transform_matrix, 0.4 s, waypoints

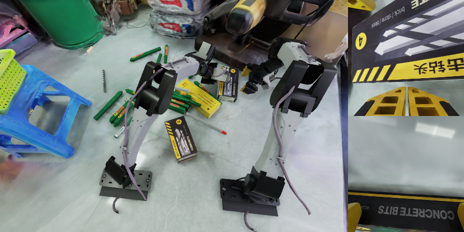R 506 -272 37, 14 42 -90, -98 16 -8, 94. L 518 -137 46, 31 -64 -70, -82 20 -54, 0. Camera -31 10 618, 47 9 -88, 10 -99 -5
right matrix: -0.110 -0.985 0.136 0.506 -0.894 0.158 0.420 -0.272 -0.435 -0.075 -0.897 0.037; gripper: 0.094
left matrix: -0.488 -0.818 0.306 0.518 -0.740 0.202 -0.641 -0.137 0.462 -0.539 -0.704 0.046; gripper: 0.000

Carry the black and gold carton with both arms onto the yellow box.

right matrix: -0.119 -0.987 0.107 0.501 -0.893 0.153 0.424 -0.265 -0.435 -0.045 -0.899 0.021
left matrix: -0.472 -0.831 0.295 0.518 -0.750 0.203 -0.630 -0.135 0.463 -0.519 -0.719 0.026
